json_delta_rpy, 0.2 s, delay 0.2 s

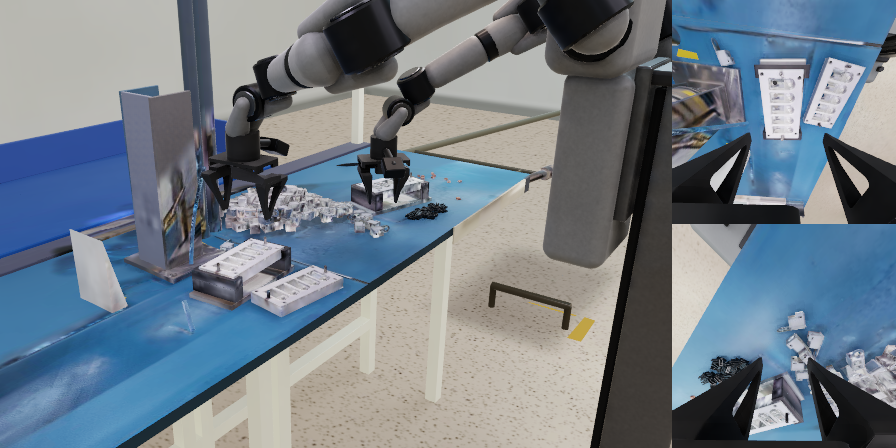R 448 -120 72, -2 2 -100, 70 72 0, 53. L 491 249 146, 0 0 -100, -99 -12 0, 89. Camera -277 1014 537, 56 -75 -36, -80 -60 1

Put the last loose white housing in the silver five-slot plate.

{"right": {"position": {"x": 0.0, "y": 2.6, "z": -5.2}, "rotation": {"roll": -0.2, "pitch": 0.3, "yaw": 0.7}}}
